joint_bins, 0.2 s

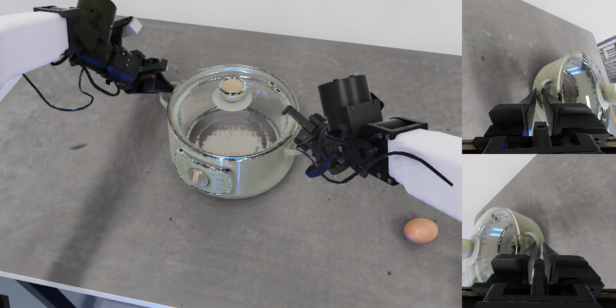R joints 31 101 69 -14 5 53, 420 -74 115, 61 26 -75, -25 -84 -49, 10. L joints 1 119 94 -36 34 -1, 498 214 117, 39 -56 -73, -24 -83 50, 11. Camera -37 -28 629, 61 13 -78, 20 -98 0

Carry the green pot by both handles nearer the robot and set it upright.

128 125 132 132 128 128 0 128 124 134 130 137 130 0
